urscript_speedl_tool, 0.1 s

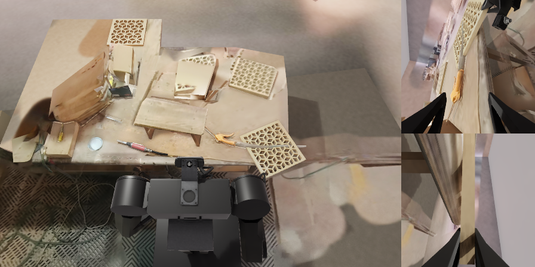R 347 1351 426, 51 0 86, -1 -100 0, 16. L 48 1271 420, 82 28 51, -2 89 -46, 54. Camera 1359, -1 89 46, 100 1 0

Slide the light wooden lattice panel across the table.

speedl(in_tool([0.018, -0.002, -0.013, 0.03, -0.11, -0.01]), a=5) # right
rq_move(255) # right
speedl(in_tool([0.000, 0.000, 0.000, 0.00, 0.00, 0.00]), a=5) # left
rq_move(115) # left
